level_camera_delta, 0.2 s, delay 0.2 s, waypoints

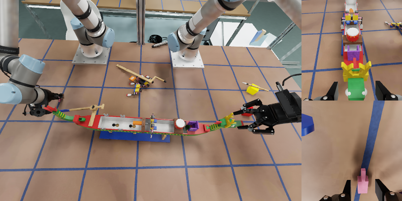R -513 685 398, -7 87 48, -99 0 -13, 38. L 388 470 189, -73 68 4, 5 0 100, 57. Camera 706, 6 86 50, 100 -6 0

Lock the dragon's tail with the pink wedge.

R500501501501500499462 L500500500500499501500
